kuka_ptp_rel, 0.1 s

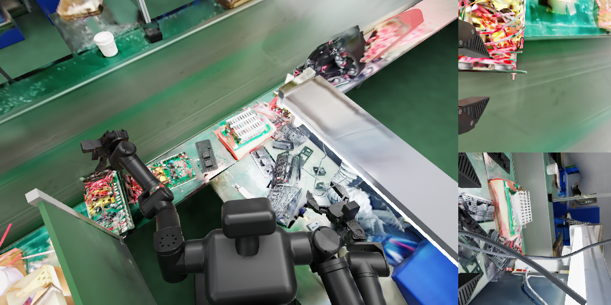R joints 88 -7 -53 -159 -52 -2 26, 265 -334 235, 93 27 -26, 27 -96 -4, 108. L joints -59 15 34 -59 33 21 88, 515 667 138, -12 61 -78, 93 35 12, 56. Camera -132 48 1278, 49 -2 -87, -9 -100 -2

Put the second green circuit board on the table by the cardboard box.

L: PTP_REL {A1 -0.31, A2 0.08, A3 0.04, A4 0.54, A5 -0.13, A6 -0.16, A7 -0.01}
L: GRIP(55.8)
